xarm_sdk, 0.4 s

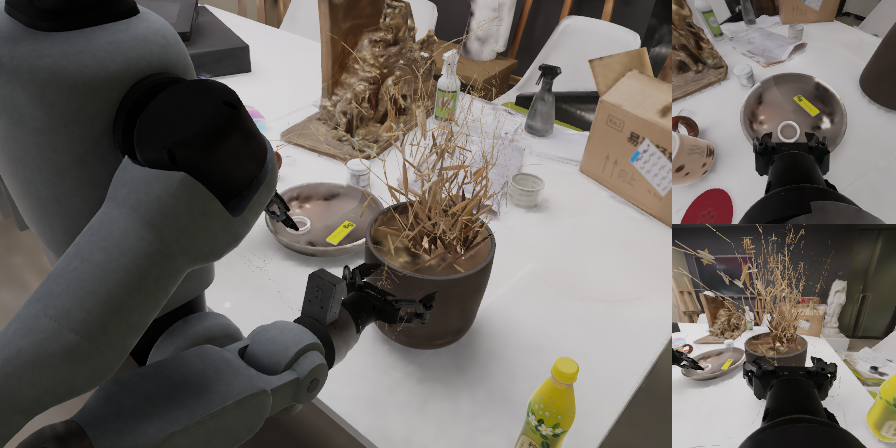R 311 -222 212, 96 14 -22, 15 -99 0, 102. L 434 219 32, 54 -25 -80, -42 -91 0, 78. Camera -234 -636 806, 55 59 -59, 73 -68 0
right.set_servo_cartesian([310.5, -222.2, 212.0, 179.0, -77.1, 9.4])
right.set_gripper_position(850)
left.set_servo_cartesian([433.8, 218.6, 32.0, 179.9, -36.5, -25.1])
left.set_gripper_position(654)

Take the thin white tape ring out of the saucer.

left.set_servo_cartesian([441.1, 214.8, 27.1, 179.8, -36.9, -24.9])
left.set_gripper_position(648)
